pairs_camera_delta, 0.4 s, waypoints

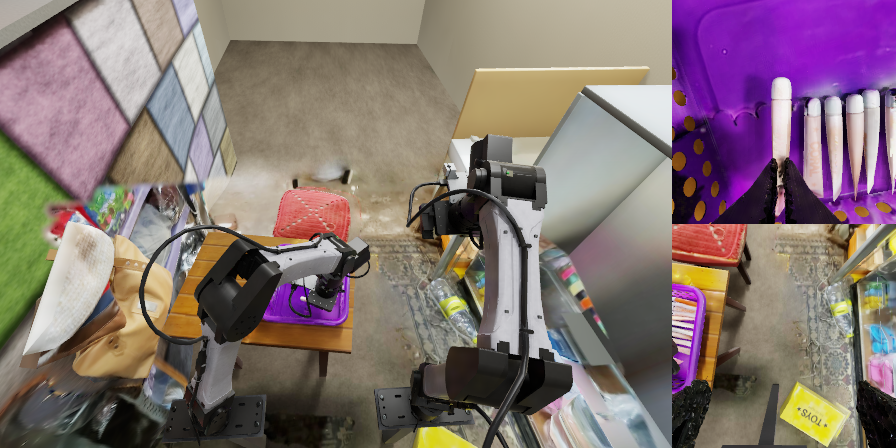R 231 9 653, -3 25 97, 100 -2 4, 94. L -44 211 840, -22 58 78, 30 -72 62, 7. Camera 810, 1 -64 -76

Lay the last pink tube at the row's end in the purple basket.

R: position x=+0 y=+0 z=+0 | L: position x=+12 y=+7 z=+7 rotation rx=+0.0 ry=+0.6 rz=+0.8 grip=-4
